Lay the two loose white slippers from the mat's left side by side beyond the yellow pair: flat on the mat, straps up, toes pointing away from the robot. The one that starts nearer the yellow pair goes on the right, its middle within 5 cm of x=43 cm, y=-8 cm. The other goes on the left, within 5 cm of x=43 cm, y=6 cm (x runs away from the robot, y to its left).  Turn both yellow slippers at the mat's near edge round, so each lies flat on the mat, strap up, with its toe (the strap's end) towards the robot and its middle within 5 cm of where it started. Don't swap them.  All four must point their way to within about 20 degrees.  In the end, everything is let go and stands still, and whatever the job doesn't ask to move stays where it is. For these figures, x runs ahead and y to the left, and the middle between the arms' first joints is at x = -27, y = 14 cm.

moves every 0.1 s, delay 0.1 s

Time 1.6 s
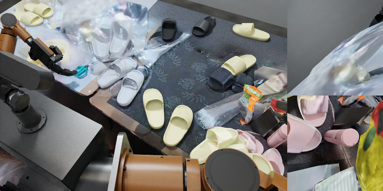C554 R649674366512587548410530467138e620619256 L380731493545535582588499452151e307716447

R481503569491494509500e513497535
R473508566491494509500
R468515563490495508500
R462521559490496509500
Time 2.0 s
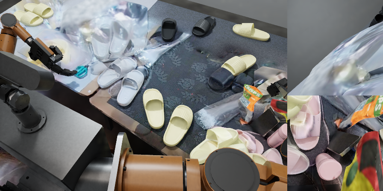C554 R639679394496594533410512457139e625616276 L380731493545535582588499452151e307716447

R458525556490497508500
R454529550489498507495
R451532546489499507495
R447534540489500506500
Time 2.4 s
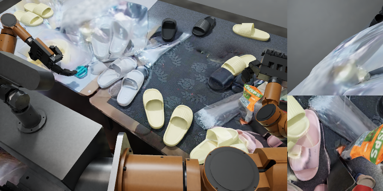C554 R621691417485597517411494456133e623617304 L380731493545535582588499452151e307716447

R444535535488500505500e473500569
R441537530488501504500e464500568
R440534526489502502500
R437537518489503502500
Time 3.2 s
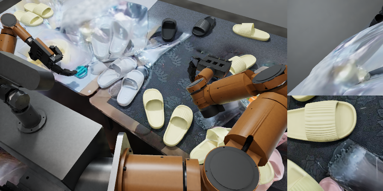C554 R569723433478597486407475473134e588628354 L380731493545535582588499452151e307716447

R428521489495509500500
R428516482496511501500
R428511478498513501500
R433506474500514502500
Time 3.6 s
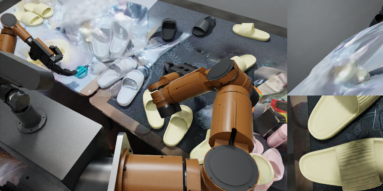C554 R539730426475596486404474493134e560637365 L380731493545535582588499452151e307716447

R437501472502515504500
R451497475502514504500
R462496479502512503500
R476497486502508502500
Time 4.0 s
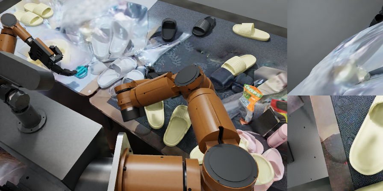C554 R518729415468595496406469513134e539643366 L380731493545535582588499452151e307716447

R485498491501504501500e481493495
R494499496e488491496
R499498500
hold
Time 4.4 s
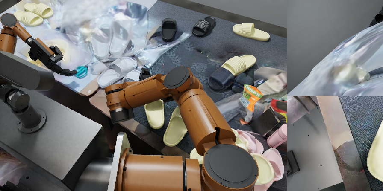C554 R514728413467594498407468516134e531644364 L380731493545535582588499452151e307716447

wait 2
R498509501
R496517501
R496524500
R497529500
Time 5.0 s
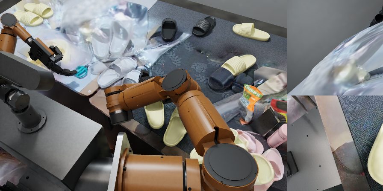C554 R513735413467594498407468516134e530648364 L380731493545535582588499452151e307716447

R498530499
R499529499
R500522499
R500515499
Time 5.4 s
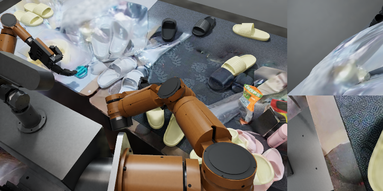C554 R512746413467594498407468516134e527656363 L380731493545535582588499452151e307716447

R500508500
R500502500
hold
hold
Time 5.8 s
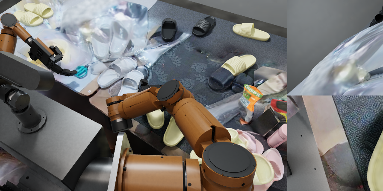C554 R512748413467594498407468516134e527658362 L380731493545535582588499452151e307716447

R500500499500500500470
R501501500500500500470
R501502500500500500473
R500501500500500500474
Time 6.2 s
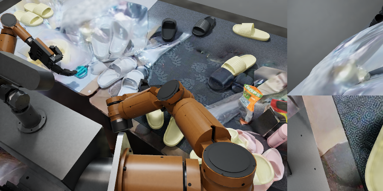C554 R512749413467594498407468516088e527658362 L380731493545535582588499452151e307716447

R500500500500500500492
Re505504501
R500491500499496500500e511496504
R499482500499493501500
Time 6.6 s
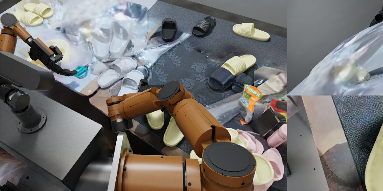C554 R512747413467594496406468514078e530656363 L380731493545535582588499452151e307716447

R500476503500485500500
R499474504500478500500
R500477506501476500500
R500482506501475499500
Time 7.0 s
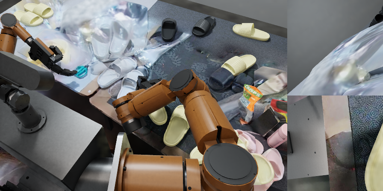C554 R511738414469594486407467485078e541646366 L380731493545535582588499452151e307716447

R501486506500475499500e538480501
R501488507500475500500e541482499
R502492507501475501500
R502494507501475500500
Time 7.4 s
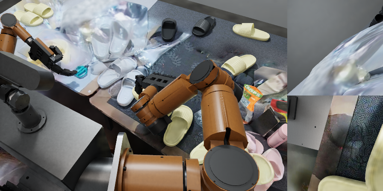C554 R511733417478594475420468449078e557636365 L380731493545535582588499452151e307716447

R503497506501476500500
R503499507501476500500
R505502506500475500500
R505503506501475501500
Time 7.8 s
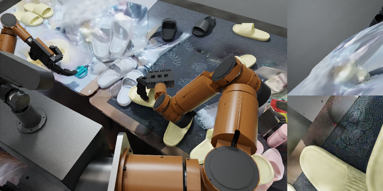C554 R511734418489594468447467422078e573632362 L380731493545535582588499452151e307716447

R506504505502477500500
R506506503501478500500
R505505502501481500500
R506504502501483500500
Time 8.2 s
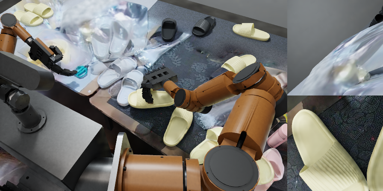C554 R513737419501594466476467409078e588634357 L380731493545535582588499452151e307716447

R504503500501484501500
R505502501502487500500
R503501501501489500500e513511495
R502500501501491501500
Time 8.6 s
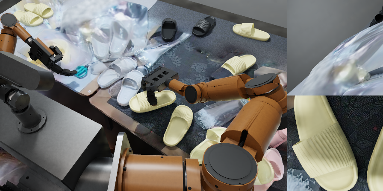C554 R514739417507594466497466406078e597640354 L380731493545535582588499452151e307716447

R502500501502491500500
R501499500502492500500
R501498501502493500500e493489503
R501499501502492500500e482474508
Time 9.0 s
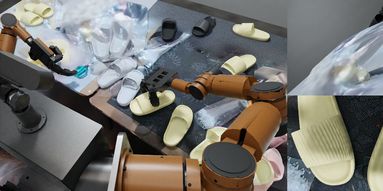C554 R515740416510594467508466406078e598642353 L380731493545535582588499452151e307716447

R502498499502488499500
R502498496502485499500
R502496493502480499500
R501494489501476500500e471485509
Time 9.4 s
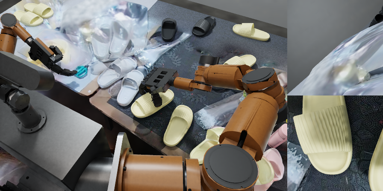C554 R516739414517594471528467410078e589633357 L380731493545535582588499452151e307716447

R501493490501479500500
R501493490500483500500
R499494493501488500500
R499497496501493500500e487497503
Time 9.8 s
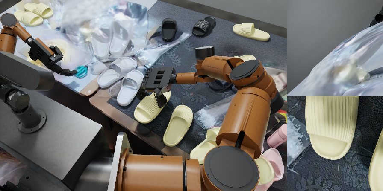C554 R516736410524594477550468420078e581630359 L380731493545535582588499452151e307716447

R499499496500496500500e489497503
R500500498
R499500498
R499500498
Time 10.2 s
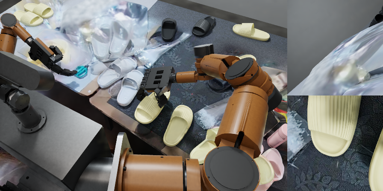C554 R516735410525594478552468421078e578629360 L380731493545535582588499452151e307716447

R499500498
R499500498
hold
hold
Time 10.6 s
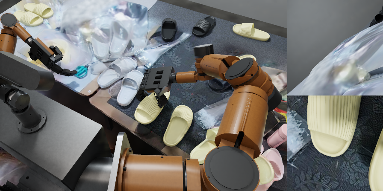C554 R516735410525594478553468421078e578630360 L380731493545535582588499452151e307716447

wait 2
R498509499
R496518499
R497525499
R498530500
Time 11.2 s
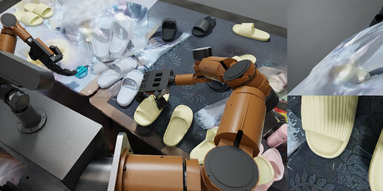C554 R515742409525594478553468421078e577634362 L380731493545535582588499452151e307716447

R498522500e491517506
R499513499e492509503
R502506498500500500523
R502499498500500500523
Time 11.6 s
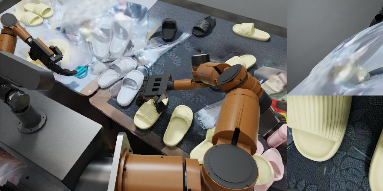C554 R515749409524594478553468421093e575639363 L380731493545535582588499452151e307716447

R502497498500500500530
R503497498500500500524
R502498499500500500507
hold
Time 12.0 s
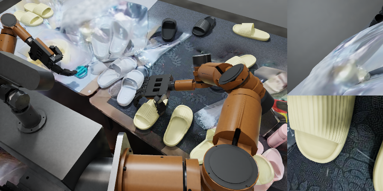C554 R516748408524594478553468421124e576638363 L380731493545535582588499452151e307716447

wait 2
R499494501500502500500
R497487502499505501500
R492480508500513502500
R487475513500519503500
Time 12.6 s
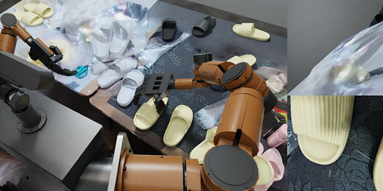C554 R514743411521595476544469416124e579635361 L380731493545535582588499452151e307716447

R484476515500521504500
R483480519501523504500
R485485516500519504500
R487489513499515504500e507506499
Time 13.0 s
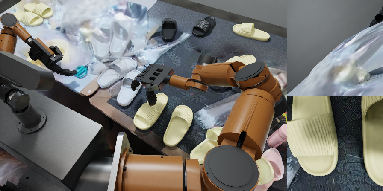C554 R507734419507596473517472406124e586631358 L380731493545535582588499452151e307716447

R488492513499513503500e500505501
R490495512500511502500
R489495512500510503500
R489496512500511502500
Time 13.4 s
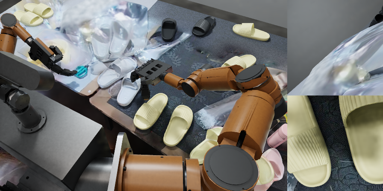C554 R503731425498596472501472404124e585633359 L380731493545535582588499452151e307716447

R488496515501512502493
R487497517500512502493
R485498521500514502500
R483499524501515502500
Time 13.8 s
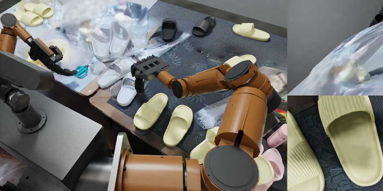C554 R497729434490596475481473406117e574633362 L380731493545535582588499452151e307716447

R482502527502516502494
R480503530502518502494
R480506530502519502500
R480507531503520502500
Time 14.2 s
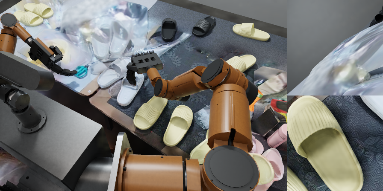C554 R491730448481597483455476414111e557638365 L380731493545535582588499452151e307716447

R482507524502517502500
R484505517502514502500
R491503511501509501500
R493502505500505501500
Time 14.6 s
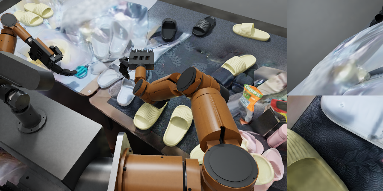C554 R485732457476597490438477425111e542646366 L380731493545535582588499452151e307716447

R497500503501503501500
R498500500
hold
hold
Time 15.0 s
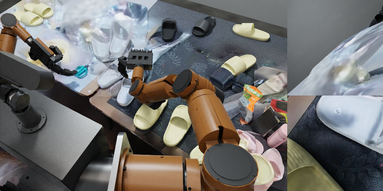C554 R484732458475597492436477426111e539649365 L380731493545535582588499452151e307716447

hold
R500506500499500498500
R500512500499500497500
R498519500499499497500
R499525500499499496500
R499525500
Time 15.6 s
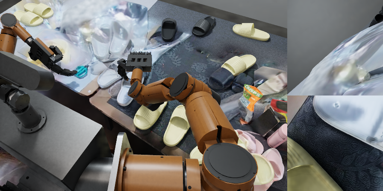C554 R485740458481598490435480426112e536654365 L380731493545535582588499452151e307716447

R499523500499500499500
R500517499
R499511499
R500505500e503509500
